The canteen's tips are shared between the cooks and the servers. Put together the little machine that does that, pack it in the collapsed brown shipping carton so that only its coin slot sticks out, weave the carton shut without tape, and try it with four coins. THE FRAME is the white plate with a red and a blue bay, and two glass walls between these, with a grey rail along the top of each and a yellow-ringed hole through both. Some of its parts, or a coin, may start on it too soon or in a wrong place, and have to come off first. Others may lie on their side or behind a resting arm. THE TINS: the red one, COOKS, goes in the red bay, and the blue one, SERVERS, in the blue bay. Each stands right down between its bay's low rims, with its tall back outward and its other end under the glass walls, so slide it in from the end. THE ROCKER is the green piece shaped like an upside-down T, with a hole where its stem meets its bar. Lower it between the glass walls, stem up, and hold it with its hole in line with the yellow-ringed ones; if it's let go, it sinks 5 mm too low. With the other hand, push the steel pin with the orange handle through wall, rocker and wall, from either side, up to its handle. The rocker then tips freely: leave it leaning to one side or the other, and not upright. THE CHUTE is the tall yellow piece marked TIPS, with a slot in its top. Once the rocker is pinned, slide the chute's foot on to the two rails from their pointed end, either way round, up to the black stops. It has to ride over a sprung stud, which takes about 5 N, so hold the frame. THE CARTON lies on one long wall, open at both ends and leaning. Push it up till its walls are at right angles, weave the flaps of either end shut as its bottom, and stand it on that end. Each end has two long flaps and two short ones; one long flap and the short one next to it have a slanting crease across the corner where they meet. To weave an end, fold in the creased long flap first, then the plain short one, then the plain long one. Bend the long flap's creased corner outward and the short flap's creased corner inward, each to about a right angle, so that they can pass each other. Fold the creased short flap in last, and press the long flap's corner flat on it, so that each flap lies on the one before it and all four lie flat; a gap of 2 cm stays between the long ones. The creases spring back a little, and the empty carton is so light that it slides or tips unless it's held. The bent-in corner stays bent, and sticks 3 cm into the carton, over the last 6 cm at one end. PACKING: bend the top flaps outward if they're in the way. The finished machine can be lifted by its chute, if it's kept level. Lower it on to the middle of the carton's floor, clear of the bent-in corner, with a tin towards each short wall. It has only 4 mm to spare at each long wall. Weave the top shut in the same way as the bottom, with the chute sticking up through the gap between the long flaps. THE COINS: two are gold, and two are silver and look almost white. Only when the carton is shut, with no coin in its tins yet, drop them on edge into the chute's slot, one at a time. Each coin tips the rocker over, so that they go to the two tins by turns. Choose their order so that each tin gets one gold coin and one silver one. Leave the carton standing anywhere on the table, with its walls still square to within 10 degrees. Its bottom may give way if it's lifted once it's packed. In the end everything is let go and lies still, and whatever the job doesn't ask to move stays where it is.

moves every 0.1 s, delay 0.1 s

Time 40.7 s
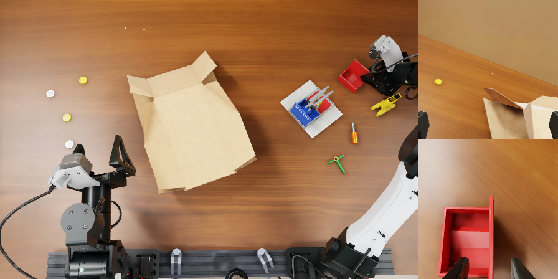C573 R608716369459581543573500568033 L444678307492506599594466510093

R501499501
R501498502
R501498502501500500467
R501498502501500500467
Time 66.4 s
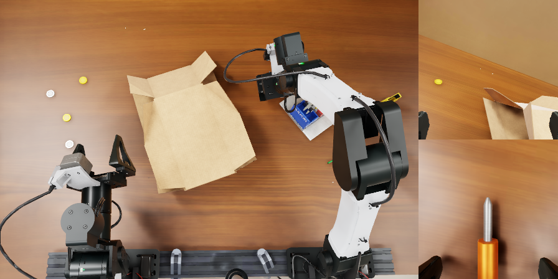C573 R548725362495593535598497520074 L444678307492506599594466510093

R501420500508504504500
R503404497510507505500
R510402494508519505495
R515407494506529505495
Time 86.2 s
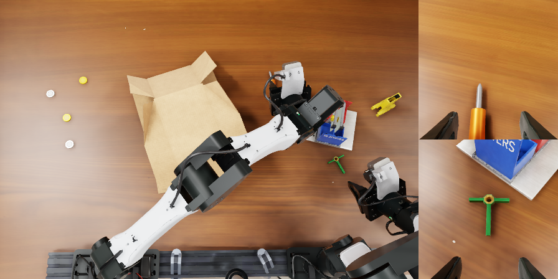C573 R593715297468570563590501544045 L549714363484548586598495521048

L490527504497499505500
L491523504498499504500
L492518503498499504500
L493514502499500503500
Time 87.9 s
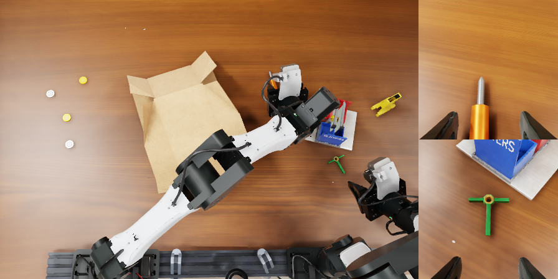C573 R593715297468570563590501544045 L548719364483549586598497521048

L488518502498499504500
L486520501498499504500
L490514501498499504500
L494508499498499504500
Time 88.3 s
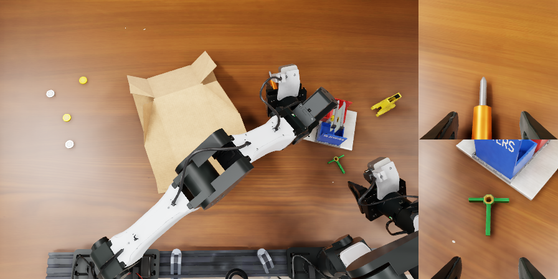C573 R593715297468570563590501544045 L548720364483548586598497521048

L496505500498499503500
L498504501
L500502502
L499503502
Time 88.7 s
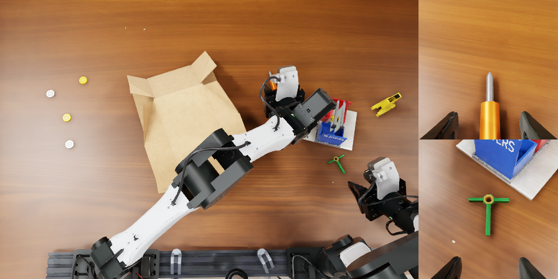C573 R593715297468570563590501544045 L546721364482550585598500521048

L499503502
L499504502
L499504502
L499504502
L499504502
L499504502
L499504502
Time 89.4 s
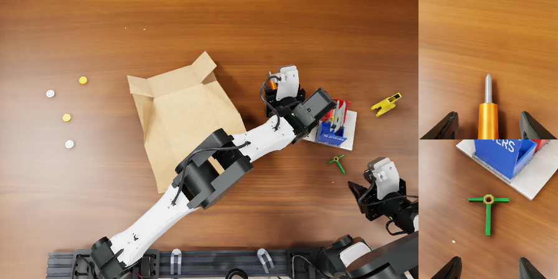C573 R593715297468570563590501544045 L547721364482550585598499521048

L498505501
L498503501
L498501501
L498501501
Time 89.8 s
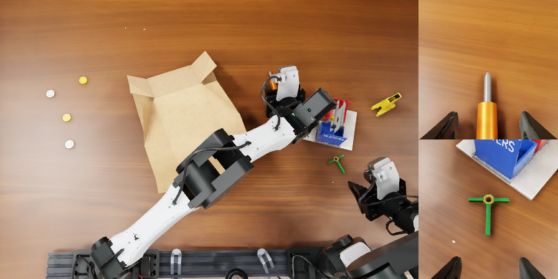C573 R593715297468570563590501544045 L547721364482550585598500521048

L498501501
L498501501
L498501501
L498501501
L498501501
L498501501
L498501501
L498501501
L498501501501499501460
L498501501501499501460
L499501500500500500474
L500501500500500500487
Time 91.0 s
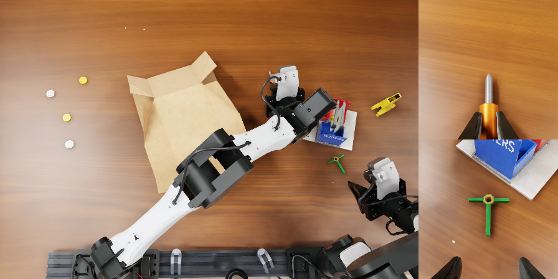C573 R593715297468570563590501544045 L546721364481549585598500522013

L500501500500500500488
L500501500500500500488
R493507510500500500491 L501473500501500499490
R487514520500500500491 L502446501502500497490
R480525516497502505493 L503436501502502496490
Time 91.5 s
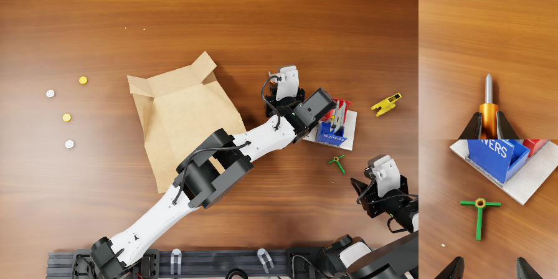C573 R595715301471570566588493546039 L546721364480550584598503522013

R477535506493505510500 L505427503503503494490
R482530496491506509500 L509431500499511495490
R486520491491505508500 L511444497493518498490
R492512490493504505500 L510462491486528503490
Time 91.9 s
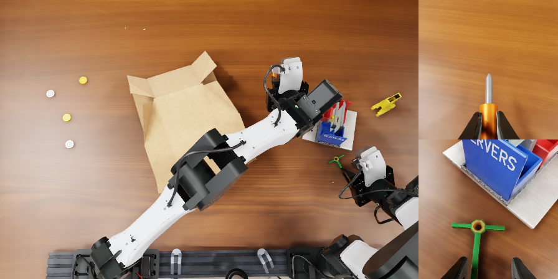C573 R591721306469568566588496546035 L546710364483552584598503518013

R494510492495503503500 L510478486481534507490
R495509492496502502500 L511489482480539508490
R494509492495502502500 L514491479481542506490
R493509491495502502500 L515490476482545504490
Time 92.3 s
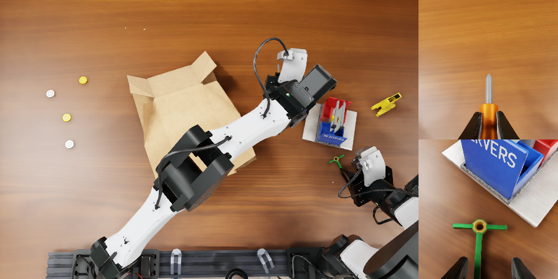C573 R590722306469568566589498545035 L547706362499565576599509493013

R494509491495502502500 L516487475484547502490
R494509491496501501500 L517485475487549499490
R494509491496501501500 L517485473489550497490
R493509491496501501500 L518485471492550494490
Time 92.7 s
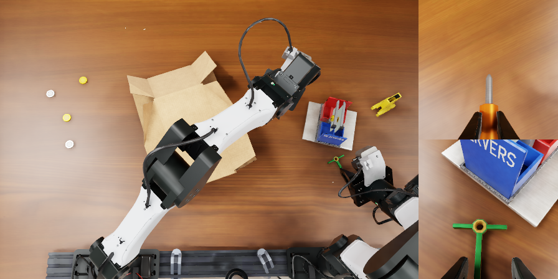C573 R590722306469568566590498545035 L549710358525580554586508449013

R494509491496501501500 L518484470494551491490
R494509492496501501500 L519483469496551487490
R494508492496501501500 L518483468498550484490
R494508492496501501500 L517483467501549481490
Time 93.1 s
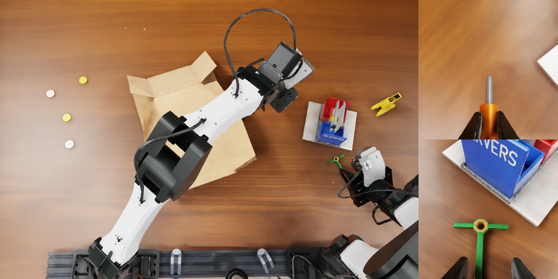C573 R590722306469568566590498545035 L551711354548582530557497418013

R494508492496501501500 L517484467503549479490
R494508492496501501500 L518484467506547475490
R494508492496501501500 L517486468507546473490
R494508492496501501500 L515495467506542475490
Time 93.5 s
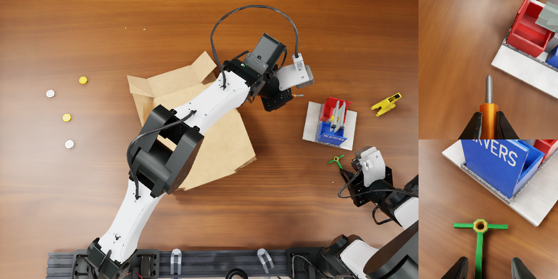C573 R590722306469568566590498545035 L554709350568573511523493403013

R495507493496501501500 L514500467505538477490
R498504496 L520500472504529480490
R499502498 L526496478505521483490
R499501499 L522490484504514487490
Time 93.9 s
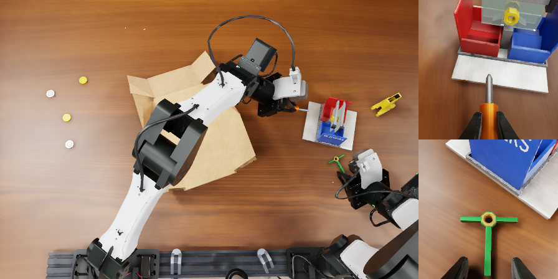C573 R589724304469570564590500544035 L557714344580558487487495401013

R499501499 L515487487502510490490
L512485487501508492490
L511486489501507493490
L510487489501506494490
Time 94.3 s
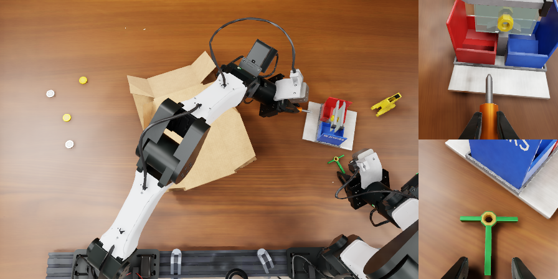C573 R589724304469570564590501544035 L559714343582555484482498402013

L510487489502506494490
L510488489501506494490
L509489488501506494490
L509489488501506495490
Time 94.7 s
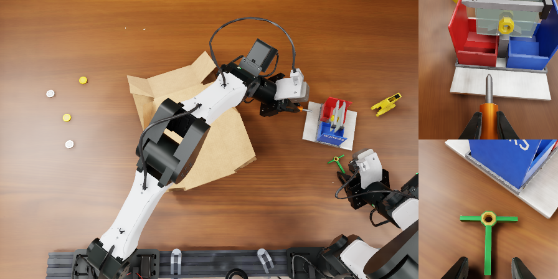C573 R589724304469571564590501544035 L560713344583554484482499402013

L509489488500506495490
L509489487500506495490
L509489487500506495490
L509489487500506495490
L509489488500506495490
L509489487500506495490
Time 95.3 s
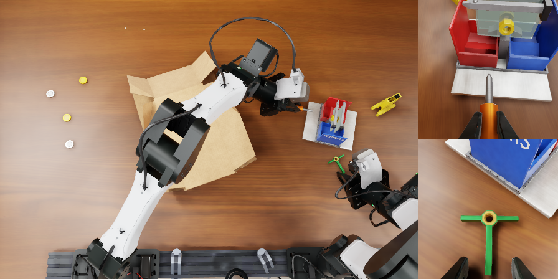C573 R589724304469571563590501544035 L560713343583554484482499402013

L507490489500505496490
L506491492501504496490
L505491493501504496490
L505492493501504497490
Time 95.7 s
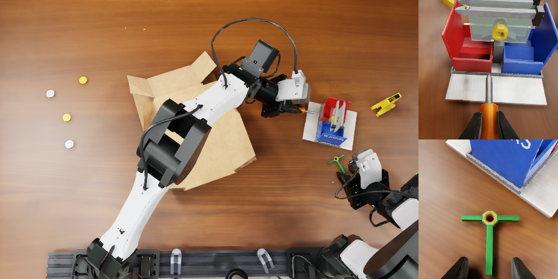C573 R589724304469571563590501544035 L561713342583553482480499402013

L505492493501504497490
L505492493501504497490
L505492493500503497490
L505492494500503497490
L505492493500503497490
L505492493500503497490
L504492493500503497490
L504492493500503497490
R500500500501500500466 L504492493500503497490
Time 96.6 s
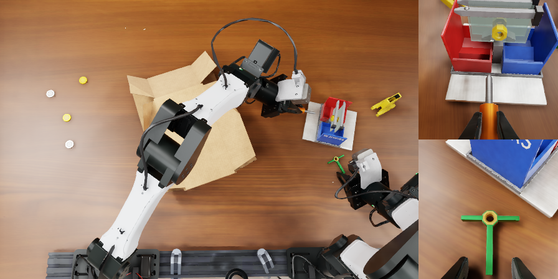C573 R589724304468571563590501544035 L561713342583553482480499402013

R500500500501500500466 L505492493500503497490
R501500500500500499488 L505492493500503497490
L504492494500503497490
L503493495500503497490
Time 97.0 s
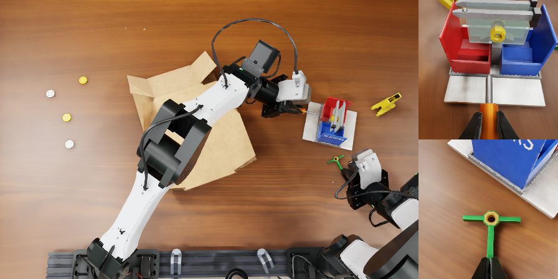C573 R589724304468570563590502544004 L561713342583552482479499402013

L503493496500502497490
R507475505503500496497 L503493496501502498490
R512450509505500493497 L503494496
R515439512506503494497 L503494496
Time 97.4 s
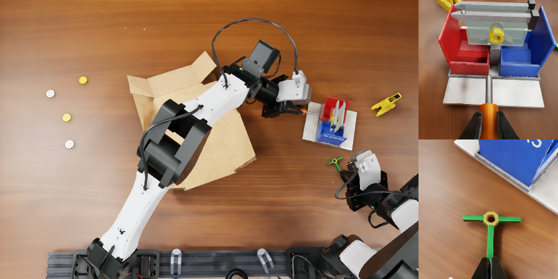C573 R587722302467572562590504543004 L561712342583552481479499402013

R515442511505506497497 L503494496
R506461499498514508497 L503494496
R503471494494521515497 L503494496
R504477492492527520497 L502494496
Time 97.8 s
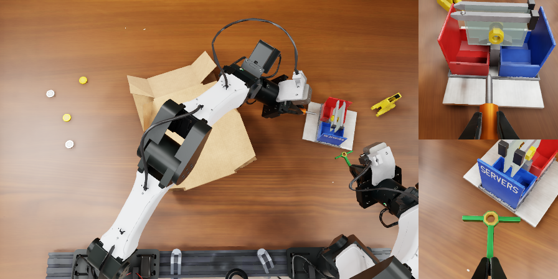C573 R588708302469571563592504540004 L561712341583552481479499402013

R505478491490530522497 L502494497
R505482495487530525497 L502494497
R505484501485529527497 L502494497
R507483507483528528497 L502494497
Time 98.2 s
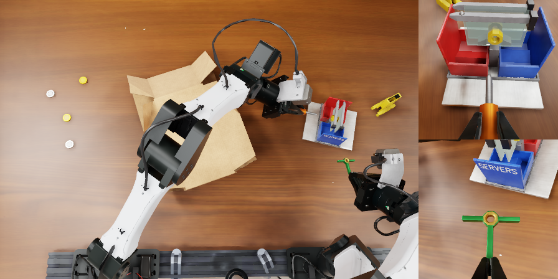C573 R585703297468573560593535508004 L561712341583552481478499402013

R507482511482528529497 L502494497
R508480515481527528497 L501494498
R506480517481526527497 L501494498
R506481520479526526497 L500495499
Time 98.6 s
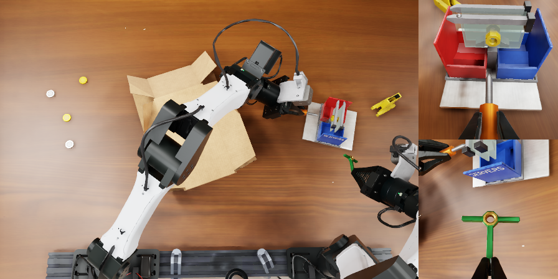C573 R585699299460575553577559475004 L562712341584551480477499403013

R506482521478526526497 L500495500
R506482522476526525497 L500495500
R506483523475526525497 L500495500
R506483525474525523497 L500495500
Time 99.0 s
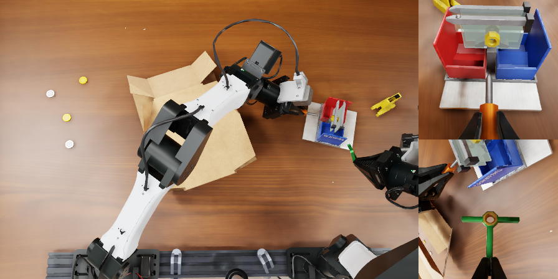C573 R585695303451575544549566443004 L562712341584551480477500403013

R506484526473525522497 L500495500
R507484529472525520497 L500495500
R507485531471526519497 L500496500
R509486540469525518497 L500496500
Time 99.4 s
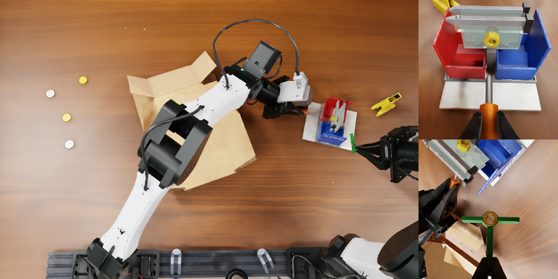C573 R585690310442574533519552417004 L562712341584551480477500403013

R510486546467525517497 L500496500
R511489549469523514497 L500496500
R511490547471522512497 L500496500
R509495540477518509497 L500496500
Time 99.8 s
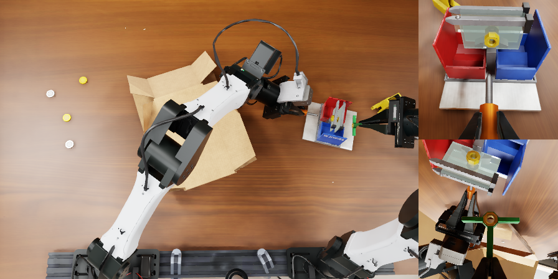C573 R586686322435573522495525403004 L562712341584551480477499403013

R506500534482515507497 L500496500
R499511523488510505497 L500496500
R493519517493507503497 L500496500
R494515511497504502497 L500496500
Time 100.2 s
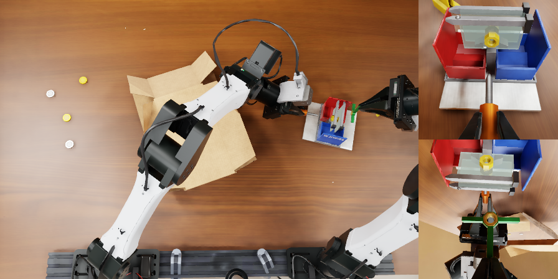C573 R587687333432572516480502402004 L562712341584551480477499403013

R495510504497503503497 L500496500
R499505503498502503497 L500497500
R500504503499502503497 L500497500
R500504504
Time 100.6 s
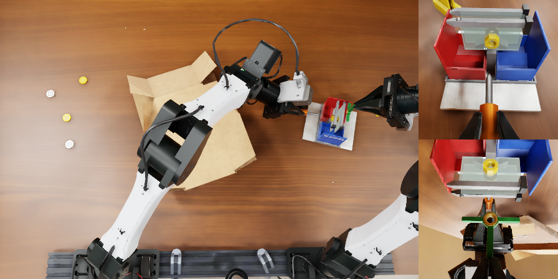C573 R585689334433572516478500403004 L562711341584551480477500403013

R500504504
R500504503
R500504503
R500504503
R500503504
R500503504
R500503503
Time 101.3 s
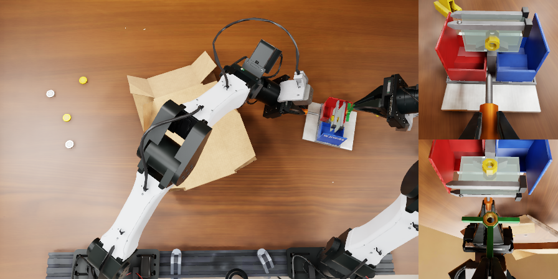C573 R585689334432572516477499403004 L562711341584551480477500403013

R500503503
R501503503
R499507503 L503500499
R498509503 L505499498
R496511503499500501497 L507499498500501499490
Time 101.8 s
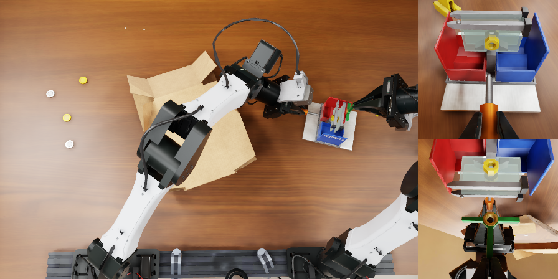C573 R585690334432572516477500403004 L562711340584551480477500403013

R495510503 L507499498
R495510503 L507499499
R496511502498501501497 L508498500501500500490
R497509501 L507499501
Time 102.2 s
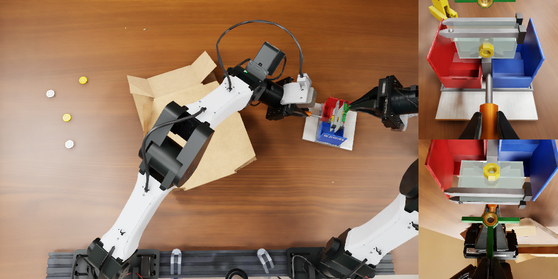C573 R584692335433572516477500403004 L564711339584550479475501403013

R498507501 L505499503
R499504501 L503499505
R499503502 L502499506
R499503501 L502499507
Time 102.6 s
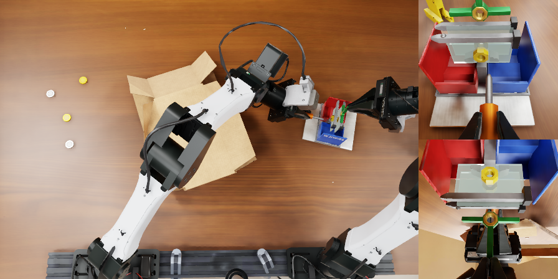C573 R583693334432572515476499403004 L565711338584550478474501403013

R499503501 L502499507
R500503501 L502499507
R500503502 L502499507
R500503502 L502499507
R500503502 L501501505
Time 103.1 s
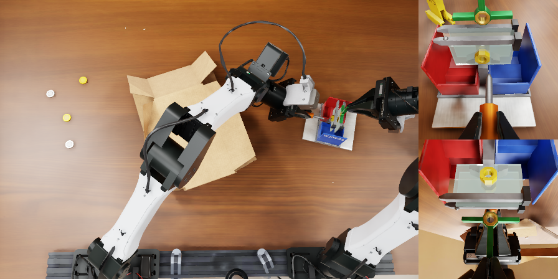C573 R583694334432572515476498403004 L565710338584550479474502403013

R500503502 L500504504
R500503502 L499507502
R500502501 L499506502
R500502501 L499507502
R500502501 L499507502
R500508502 L502508501
R500513502 L505509500
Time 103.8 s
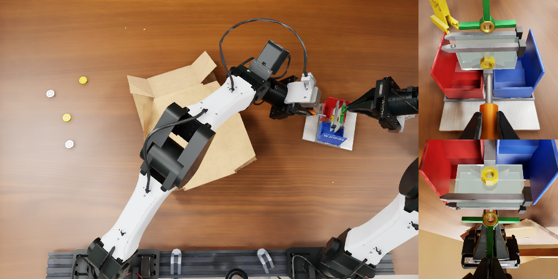C573 R583694335433572516476499403004 L566708339584550480475504403013

R499517500499499501497 L508510499498499501490
R498517499 L509513498
R499514500 L508516498497499502490
R500512499 L504518499497499502490
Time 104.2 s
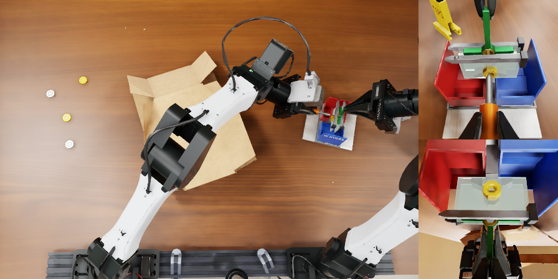C573 R583698335432572516476499403004 L568707339585549480475504403013

R500511499 L502520500497499503490
R500511499 L500522500497499503490
R500512499 L500522500497499503490
R500511500 L500523499497499503490
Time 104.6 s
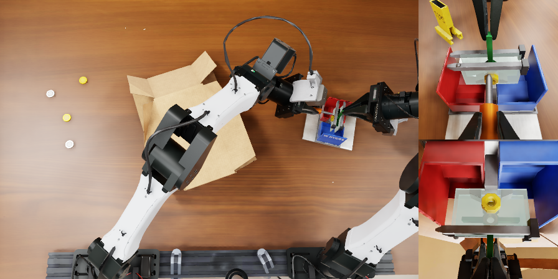C573 R583701335432572515476498403004 L569705339586548480475505403013

R500508500 L500523499497499503490
R500505499 L499523499497499503490
R500504499 L499524498497500504490
R500504500 L499524498497500504490
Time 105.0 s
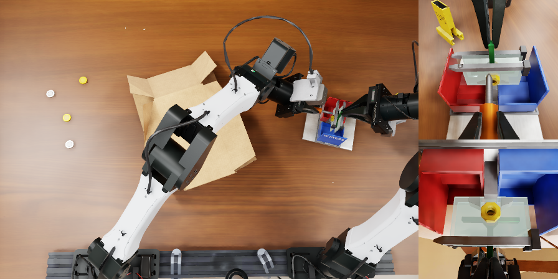C573 R583703335432572515476498403004 L569705339586548481476505403013

R500503500 L499524498497500503490
R500503500 L499523498497499503490
R500503500 L499524498497499503490
R500503500 L499524498496500504490
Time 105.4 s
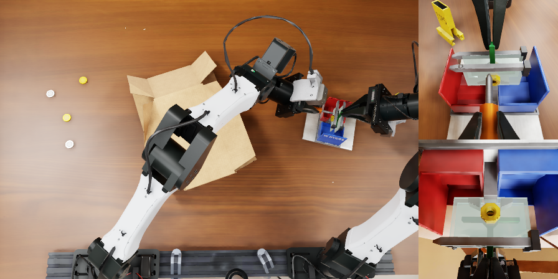C573 R583703335432572515476498403004 L569705339586548481476505403013

R500503500 L498525497496500504490
R500503500 L498525497496500504490
L499524498497500503490
L499524498497500503490
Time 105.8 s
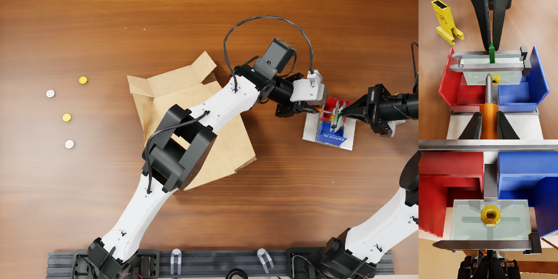C573 R583703335432572515476498403004 L569705339586548481476505403013

L499524498497500504490
L500500500500500500490
hold
hold
hold
hold
L500501500
L500500500
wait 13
L501504499
R500500500500500501497 L501508499499500501490
R500500501 L501511498
L501510498
R501499501 L501513498498500502490
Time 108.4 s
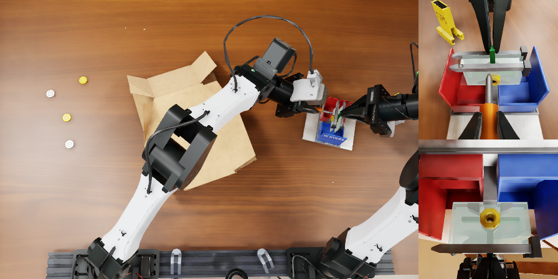C573 R583704335432572514477498403004 L569705339586548481476505403013

R501498502 L501516497497500503490
R501498502 L502519497497500503490
R501498502 L501521497497500503490
R501498502 L500523497497500503490
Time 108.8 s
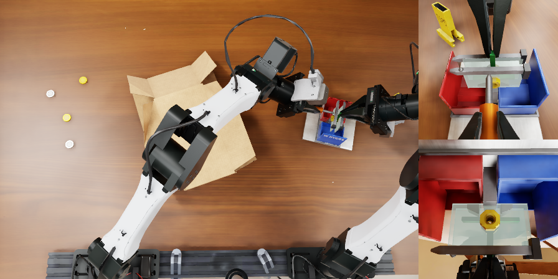C573 R583704335432572514477497403004 L570704339586548481475505403013

R501498502 L500523497497500503490
R501498502 L500523497497500503490
R501498502 L499523497497500504490
R501498502 L499523497497500504490
R501498502 L500519498497500503490
R501498502 L500514499
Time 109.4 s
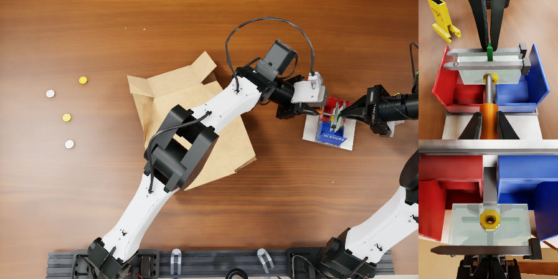C573 R583704335432572514477498403004 L570707339585549480475504403013

R501498502 L500512499
R501498502 L499512499
R501498502 L499512499
R500498502 L499512499
R500498502 L499512499
R500498501 L499512499
R500498501 L499512499
R500498501 L499512499
R500498501 L499513498
